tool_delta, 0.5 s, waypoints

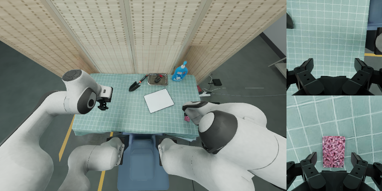R 464 850 118, 1 100 0, 96 -1 -27, 72. L -270 575 185, 1 100 -1, -2 -1 -100, 85. Camera 891, -1 92 38, 100 1 0

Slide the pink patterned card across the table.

R499499522501499500501
